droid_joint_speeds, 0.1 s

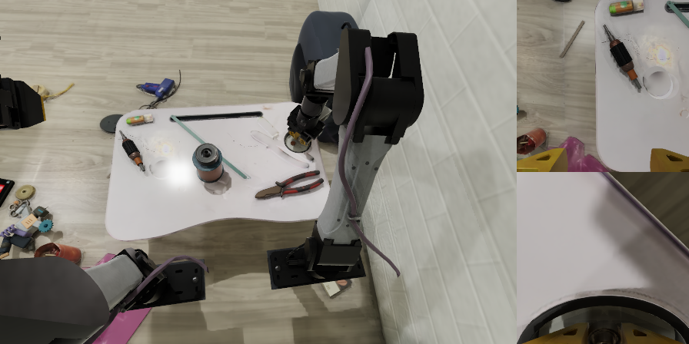R joints -8 126 74 -39 1 40, 366 -226 2, -1 0 -100, -75 -67 1, 14. L joints 36 76 86 -78 17 33, 248 298 332, 47 -1 -88, 0 -100 1, 40. Camera -22 -4 650, 40 -11 -91, -13 -99 7

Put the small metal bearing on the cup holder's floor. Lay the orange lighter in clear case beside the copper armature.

[0.00, 0.00, 0.00, 0.00, 0.00, 0.00, 0.72, 0.00, 0.00, 0.00, 0.00, 0.00, 0.00, 0.56]
